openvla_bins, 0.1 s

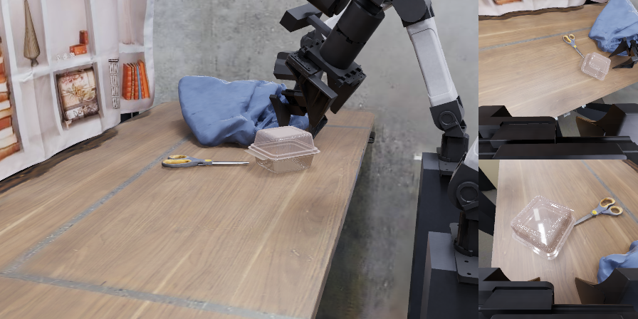R 144 -53 1461, -35 88 -32, -84 -14 52, 74. L 150 -79 1002, -42 65 64, 58 -35 74, 74. Camera 419, -1 -95 -30

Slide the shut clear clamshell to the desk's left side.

125 130 121 128 128 128 255 130 131 116 127 123 129 255
